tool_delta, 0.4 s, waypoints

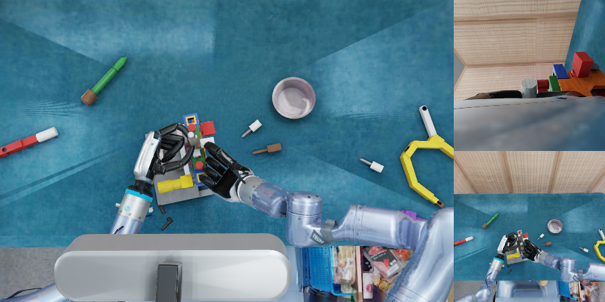R -43 931 166, -47 -2 88, -5 100 0, 18, tips -14 95 110, -33 108 140, -35 76 91, -47 74 74, -61 70 60. L -69 902 167, 93 -31 22, -24 -1 97, 13, tips 6 97 111, 29 106 142, 31 83 91, 43 84 73, 56 79 58. Camera 1152, 0 99 16, 100 0 0

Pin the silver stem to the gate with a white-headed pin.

R499500500500500500505t500500500 L500500500500500500487t500500500i500500500
